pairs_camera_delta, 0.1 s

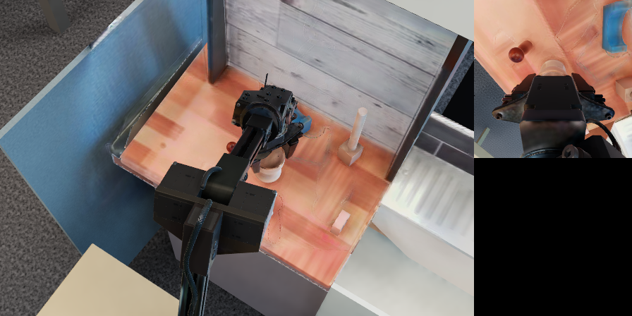R 47 -3 922, -1 42 91, 89 -41 20, 46. Camera 897, 0 -43 -90

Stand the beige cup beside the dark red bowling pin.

position x=-4 y=+6 z=+11 rotation rx=-0.7 ry=+0.4 rz=+0.1 grip=-46
